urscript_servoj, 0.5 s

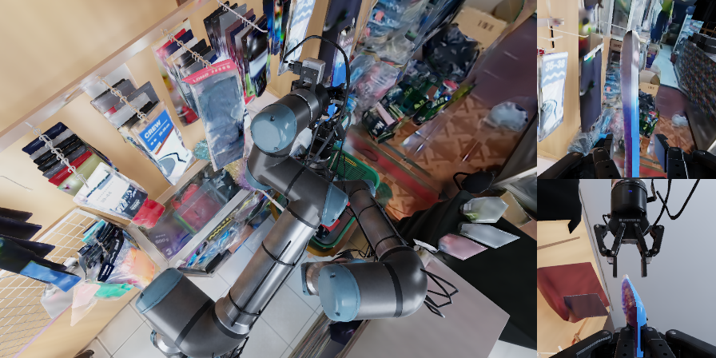R joints 65 -94 133 -108 94 -34, 468 -392 575, 28 -21 94, -84 -52 14, 8. L joints 25 -66 40 -125 -88 -192, 475 -365 693, 39 -78 -49, -83 -53 18, 51. Camera 139 -9 1252, 31 -16 -94, -47 -88 0
servoj([1.1424, -1.6409, 2.3135, -1.8914, 1.6384, -0.5963]) # right
rq_move(231) # right
servoj([0.4356, -1.1558, 0.7063, -2.1882, -1.5437, -3.3563]) # left
rq_move(108) # left

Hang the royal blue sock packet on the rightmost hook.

servoj([1.0211, -1.2900, 1.8822, -1.8742, 1.4875, -0.6649]) # right
rq_move(255) # right
servoj([0.4356, -1.1554, 0.7050, -2.1882, -1.5437, -3.3563]) # left
rq_move(109) # left
